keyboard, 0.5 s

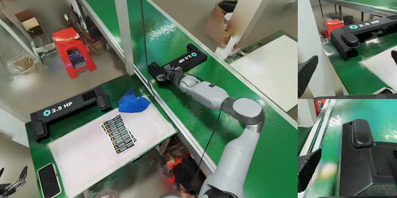R 82 842 776, -45 47 76, 82 -12 56, 99. L -620 791 132, -8 25 97, 100 -1 8, 99. Camera 939, 0 84 54, 100 0 0

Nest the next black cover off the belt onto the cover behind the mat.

R> a6 f5 w28 q1
